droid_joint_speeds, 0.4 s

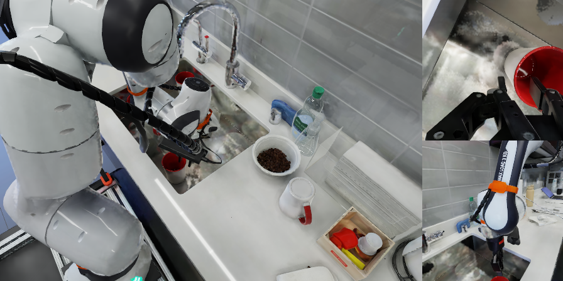R joints 26 19 4 -151 17 161 -18, 316 189 -30, -19 2 -98, -50 86 12, 33. Camera 90 -270 805, 34 47 -82, 81 -59 0

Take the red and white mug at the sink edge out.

[-0.05, 0.19, 0.07, 0.04, 0.07, 0.16, -0.09, 0.63]
